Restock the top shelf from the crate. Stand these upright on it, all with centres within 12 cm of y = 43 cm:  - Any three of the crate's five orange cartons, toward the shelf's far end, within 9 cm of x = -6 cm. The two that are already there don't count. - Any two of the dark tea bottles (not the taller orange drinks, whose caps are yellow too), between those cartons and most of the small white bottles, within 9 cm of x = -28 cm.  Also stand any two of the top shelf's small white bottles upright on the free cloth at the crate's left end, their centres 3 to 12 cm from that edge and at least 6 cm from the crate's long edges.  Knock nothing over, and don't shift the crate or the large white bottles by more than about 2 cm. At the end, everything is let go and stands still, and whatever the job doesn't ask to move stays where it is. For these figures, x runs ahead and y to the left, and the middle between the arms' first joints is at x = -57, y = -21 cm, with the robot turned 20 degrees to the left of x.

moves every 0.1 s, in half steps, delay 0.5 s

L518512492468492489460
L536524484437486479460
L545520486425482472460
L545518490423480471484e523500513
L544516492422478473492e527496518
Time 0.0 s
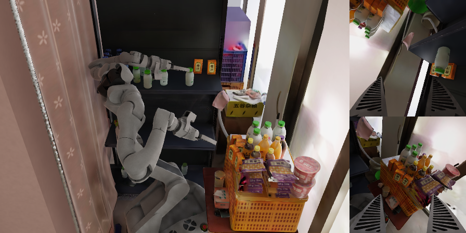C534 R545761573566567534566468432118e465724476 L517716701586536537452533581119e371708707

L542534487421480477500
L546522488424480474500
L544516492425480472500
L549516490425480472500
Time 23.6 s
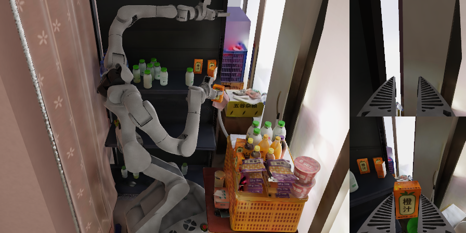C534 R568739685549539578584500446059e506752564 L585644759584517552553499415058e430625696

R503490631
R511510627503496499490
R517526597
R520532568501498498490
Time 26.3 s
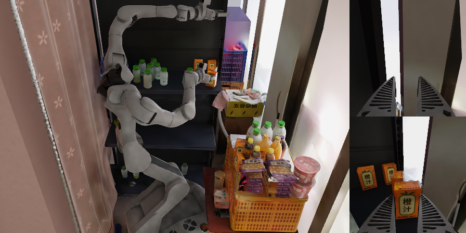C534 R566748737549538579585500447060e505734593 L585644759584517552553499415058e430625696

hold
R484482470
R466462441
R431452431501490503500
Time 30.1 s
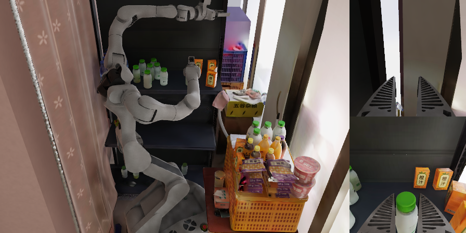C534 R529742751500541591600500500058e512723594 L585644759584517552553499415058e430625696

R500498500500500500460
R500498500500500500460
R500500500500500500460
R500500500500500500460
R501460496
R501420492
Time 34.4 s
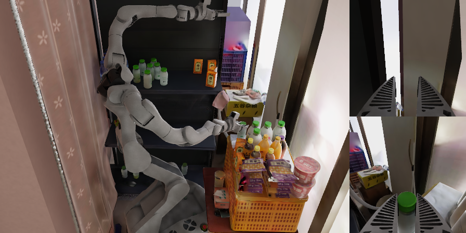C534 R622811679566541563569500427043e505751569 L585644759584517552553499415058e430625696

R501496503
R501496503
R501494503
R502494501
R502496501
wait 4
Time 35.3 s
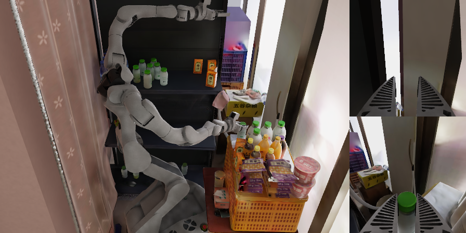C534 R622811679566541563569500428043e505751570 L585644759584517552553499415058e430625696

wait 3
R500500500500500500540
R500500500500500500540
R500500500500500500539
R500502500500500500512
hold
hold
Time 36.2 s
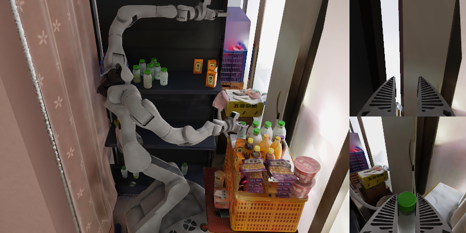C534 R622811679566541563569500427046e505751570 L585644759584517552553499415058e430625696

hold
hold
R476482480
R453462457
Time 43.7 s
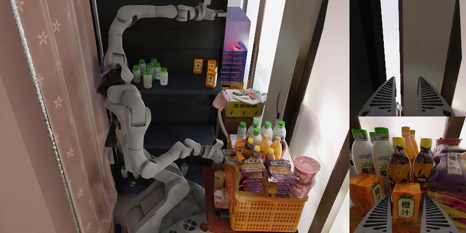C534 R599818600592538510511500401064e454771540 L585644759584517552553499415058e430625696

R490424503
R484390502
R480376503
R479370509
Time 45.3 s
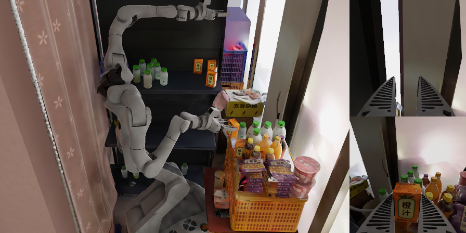C534 R584765627578539550554501416063e469770540 L585644759584517552553499415058e430625696

R467436599500448496490e623426468
R460444600500468496490e589446508
R465448598500490494490
R441458610501494496490
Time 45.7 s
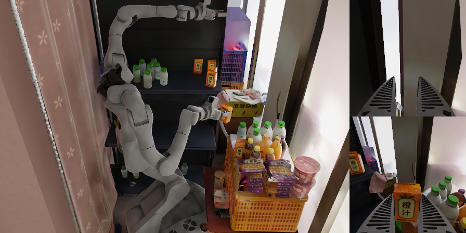C534 R578753645557538573578502438063e488765538 L585644759584517552553499415058e430625696

R428466614503492499490e514488588
R423472616502492501490e514482579
R434468611
R431464612503496499490
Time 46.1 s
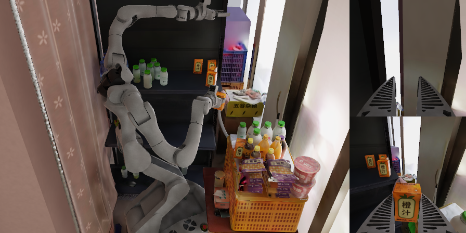C534 R569744666539538584591500458063e505756541 L585644759584517552553499415058e430625696

R421470615503494499490e503472579
R432474615503494499490e509464568
R443470615503494499490
R466474622503502499490
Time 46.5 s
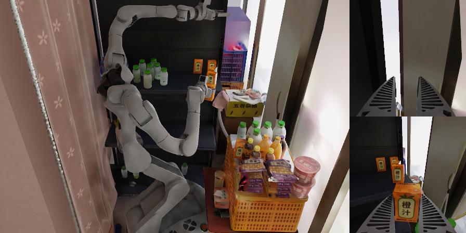C534 R555741688536539585592500461063e507753558 L585644759584517552553499415058e430625696

R482478631503508497490
R503486631503510499490e482442588
R518490626503510499490
R527500599503510497490
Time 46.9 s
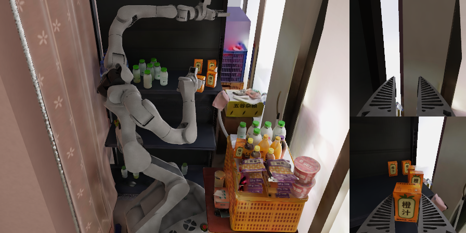C534 R540738710531539587594501466063e506748575 L585644759584517552553499415058e430625696

R518512578501506498490
R510524545
R506526522
R504526506e511506489
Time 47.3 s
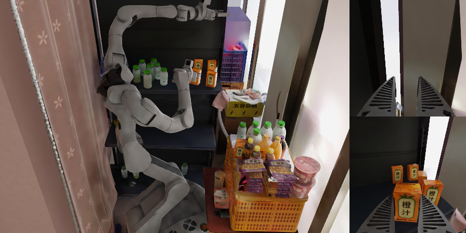C534 R540739736536539585592501460062e502740590 L585644759584517552553499415058e430625696

R504526501e514506486
R510514497
R509512499
R504508500
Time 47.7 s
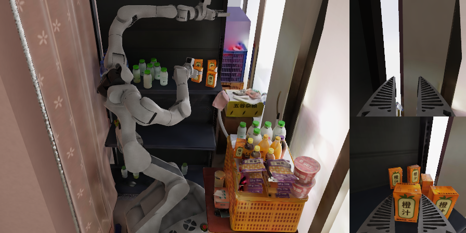C534 R542743746538538584591500458062e499734597 L585644759584517552553499415058e430625696

R503504499
hold
hold
hold
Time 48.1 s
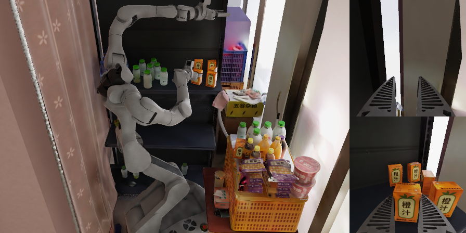C534 R542747746539538584591500458062e500734596 L585644759584517552553499415058e430625696

R503500499501500498519
R502500501501500498519
R502500501501500498518
hold
hold
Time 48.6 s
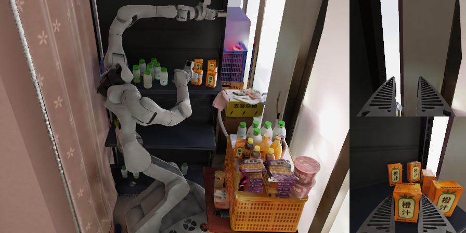C534 R542748746539538584591500458062e500735596 L585644759584517552553499415058e430625696

hold
hold
R486482471
R474464442
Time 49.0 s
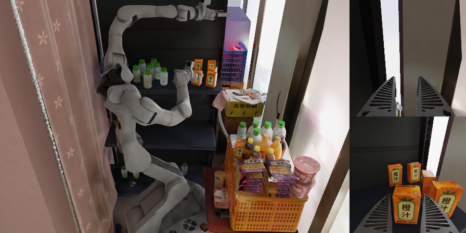C534 R542748746539538584591500458079e501735595 L585644759584517552553499415058e430625696

R447458423499498502500
R427458419499494502500
R399466436502482501500
R385476454502472501500
R377484472500470500500
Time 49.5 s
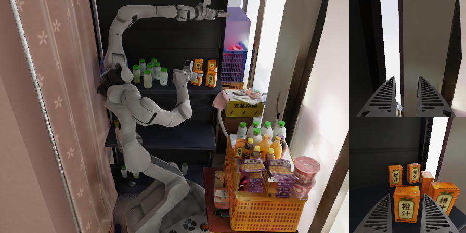C534 R540743741540537584591499458079e501738593 L585644759584517552553499415058e430625696

R376480487500470500500e490510498
R379482505497470501500e490492520
R387480517493472501500
R413478519494478500500
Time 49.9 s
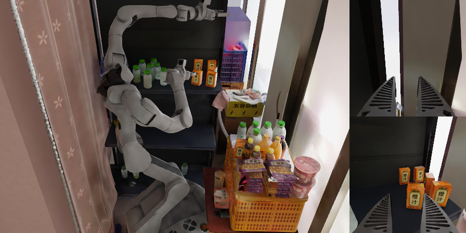C534 R521735729530536589595500468079e501743587 L585644759584517552553499415058e430625696

R430478519496482500500
R449486514496486500500e522466515
R457490511498490499500e529466509
R479488509499494497500
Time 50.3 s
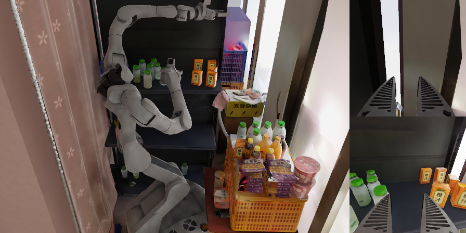C534 R498732729512538592599500487079e501743588 L585644759584517552553499415058e430625696

R484492507
R483494506498496499500
R481496503497494501500e516482502
R487500499e518484499
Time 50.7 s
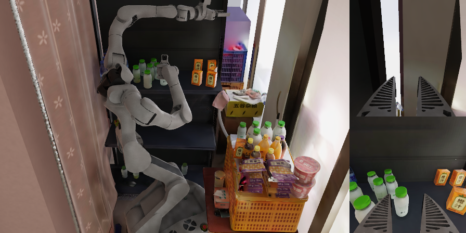C534 R486729732502540592600500497079e502738592 L585644759584517552553499415058e430625696

R500496500
hold
R496500499
R496500499
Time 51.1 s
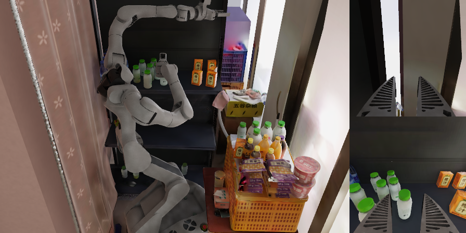C534 R483729733500541591600500500079e504735593 L585644759584517552553499415058e430625696

hold
hold
hold
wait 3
R500512511500500500481
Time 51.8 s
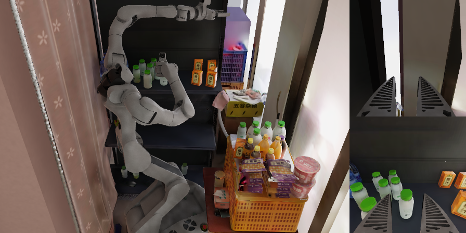C534 R483728733499541591600500501079e505734593 L585644759584517552553499415058e430625696

R500524522500500500481
R503534536501502498491
R503538542
R500534549
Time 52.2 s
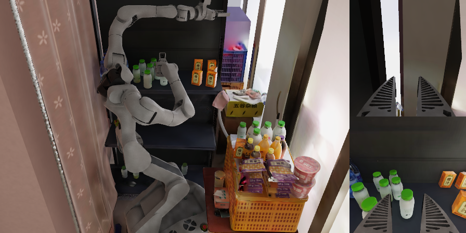C534 R483729733499541591600500501074e505734593 L585644759584517552553499415058e430625696

R502528555
R500520549e498480516
R501512541e500480515
R502504533
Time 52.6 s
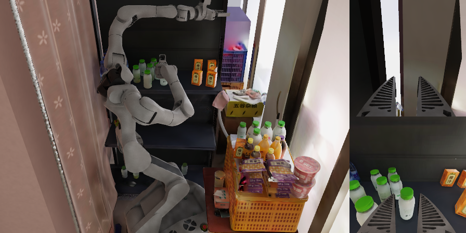C534 R483735739500542591600500500059e504733594 L585644759584517552553499415058e430625696

R498504525
R498500514
R500496506
R499496504
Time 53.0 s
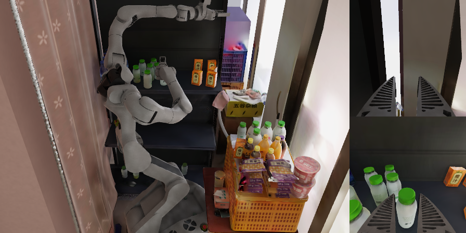C534 R483741748500542591600500500059e502732597 L585644759584517552553499415058e430625696

R499496502
R499496502
R501496503
hold
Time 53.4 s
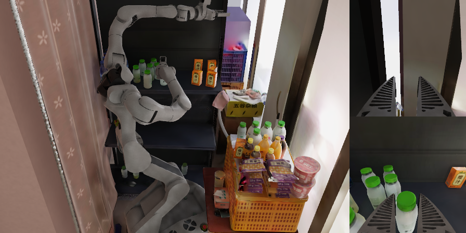C534 R483742751500542591600500500059e502730598 L585644759584517552553499415058e430625696

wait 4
R499498502502500501460
R500500500502500501460
R498502499500500500460
R500502500500500500460
R500502500500500500460
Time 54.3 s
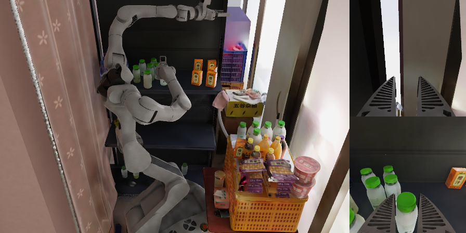C534 R483742751500541591600500500059e502730598 L585644759584517552553499415058e430625696

R501502498500500500460
R500464496
R501424492
R506416448500502500490
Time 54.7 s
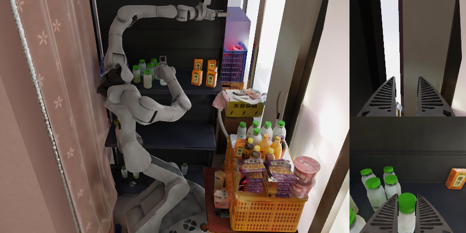C534 R483741751500540591600500500044e502729599 L585644759584517552553499415058e430625696

R510438405500504500490
R520476376498506499490
R525500368497508501490e529554432
R541516372499508502490e532554420
R560520378500508500490
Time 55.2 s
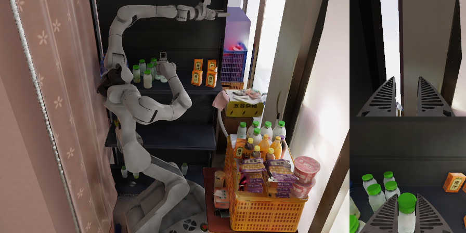C534 R484730747501540592600500499044e503729598 L585644759584517552553499415058e430625696

R590532400498512499490
R607540420498514499490
R620546438497514501490
R629548448497514501490e530512411
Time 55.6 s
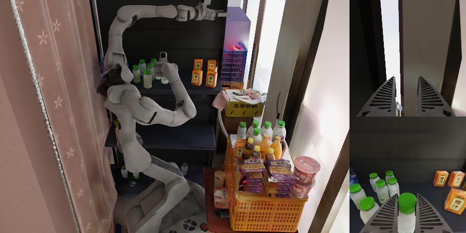C534 R488725723505540592600500494044e509735587 L585644759584517552553499415058e430625696

R630548451498514499490e527508412
R632542450500514500490
R627548446500516500490
R625554442498518499490
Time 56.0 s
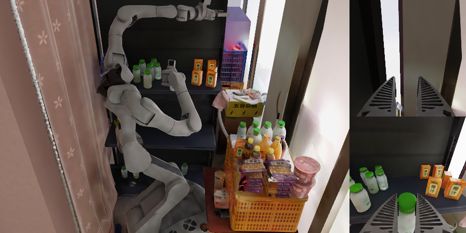C534 R507731707512540591599500486044e515742571 L585644759584517552553499415058e430625696

R616560437497522501490
R615562434499528502490
R609566434499528502490e464534445
R605568432499526502490e464532449
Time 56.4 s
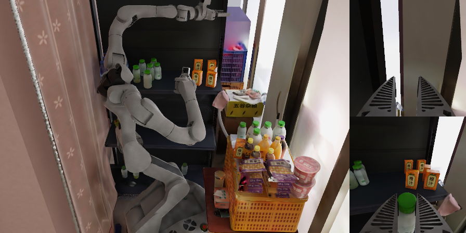C534 R532739698521540589597500478044e518744555 L585644759584517552553499415058e430625696

R600572433499524502490
R603572431499524502490
R607568431500526500490
R607566433500528500490
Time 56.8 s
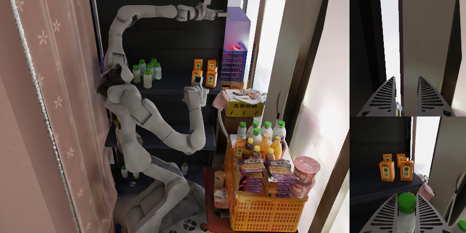C534 R555750686536540584592499461044e516747542 L585644759584517552553499415058e430625696

R606572441499528502490
R607576448499528502490
R601584469502522501490e478522522
R594592486502516501490e482520534
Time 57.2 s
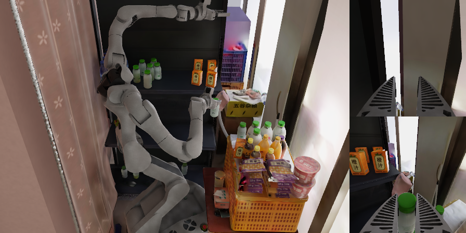C534 R576763673549540577584499446044e510751534 L585644759584517552553499415058e430625696

R585600498501516503490
R583596503501518503490
R565578509502512501490
R548566509500508500490
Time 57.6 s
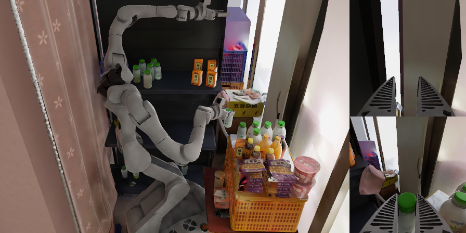C534 R598778663562540567573499432043e507754535 L585644759584517552553499415058e430625696

R527552507
R512540507
R505530504
R502524501
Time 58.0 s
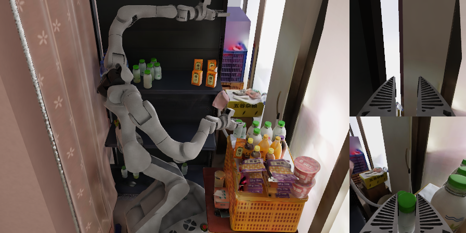C534 R614800663569541560566500424043e504757544 L585644759584517552553499415058e430625696

R501518503
R499516502
R497508501
hold
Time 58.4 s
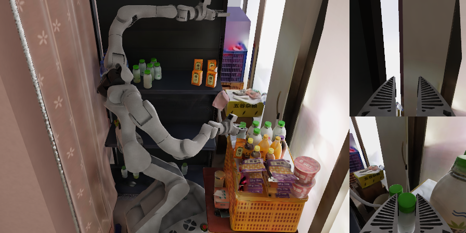C534 R617808663570542559565500424043e503758549 L585644759584517552553499415058e430625696

hold
hold
R499500502503498499517
R500500500503498499517
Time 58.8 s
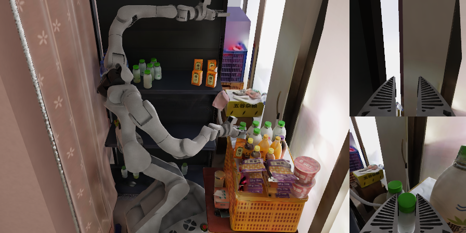C534 R617810663570541559564500424043e503758551 L585644759584517552553499415058e430625696

R501502498500500500516
R500506496497502501505
R500506496
R498506499
R499506497
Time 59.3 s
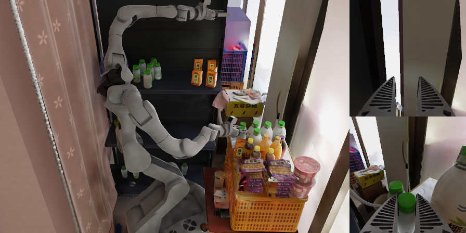C534 R617810664569540560565501424055e503758551 L585644759584517552553499415058e430625696

R474484474
R448464453
R429456420
R421456401499502502500
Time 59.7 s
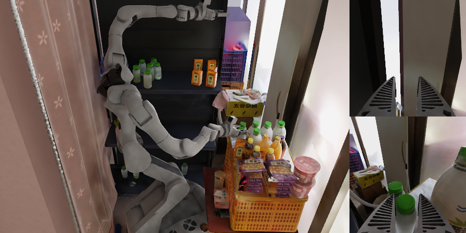C534 R617810664570540559565500424058e502758549 L585644759584517552553499415058e430625696

R425460386501510498500
R430468379501514496500
R440472375501516496500
R450472372501518496500e431484403
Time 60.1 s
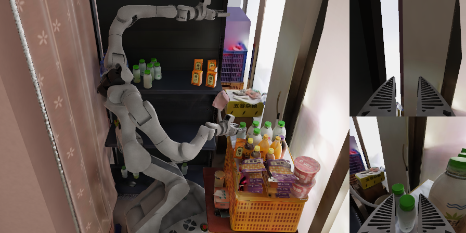C534 R609801657570539560565500424058e499759538 L585644759584517552553499415058e430625696

R478480373503512497500e440468403
R497492378504502495500
R516500396501500496500
R522508418501500498500
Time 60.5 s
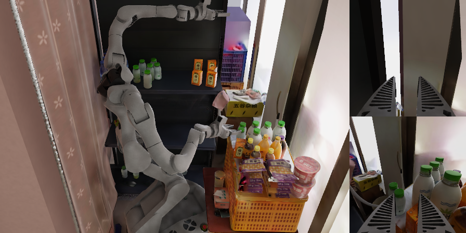C534 R597789634577535554557500418058e490758516 L585644759584517552553499415058e430625696

R524506441
R519506452501500498500
R514504465
R512506470
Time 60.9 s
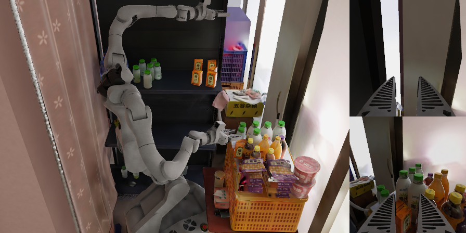C534 R597783612581528551553500415058e481751499 L585644759584517552553499415058e430625696

R509504478
R507504481500502500500e493500497
R504504489e491504501
R501506496
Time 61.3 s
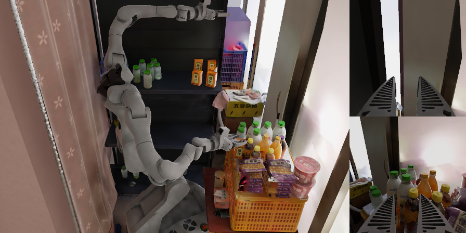C534 R601783603581526552554500416058e480746493 L585644759584517552553499415058e430625696

R501504498
R501502496
R501502496
hold
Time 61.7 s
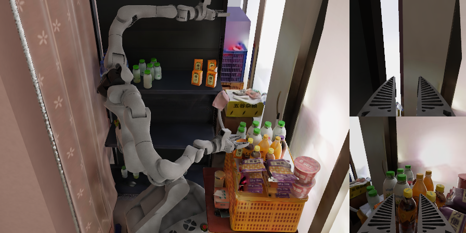C534 R603783600582526551553500415058e479744491 L585644759584517552553499415058e430625696

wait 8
R513510510500504500500
R527518519500508500500
R546518531503510499500
R559514537503510499500
R557508536503506499500
